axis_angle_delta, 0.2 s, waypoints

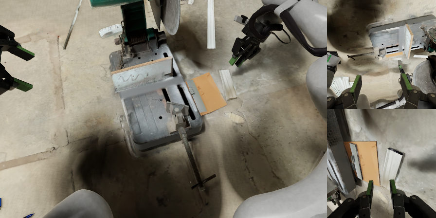R 667 -252 93, -35 49 -80, 25 -77 -58, 35. L 331 302 446, 17 -47 -86, 98 19 9, 75. Camera -2 5 846, 52 3 -86, 1 -100 -3

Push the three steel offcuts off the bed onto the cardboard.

right position: 0.5 -0.9 7.8; rotation: -0.79 -0.31 0.53 1.3; gripper: 3.6
left position: 0.0 0.0 0.0; rotation: -0.15 0.47 -0.87 0.1; gripper: 7.5
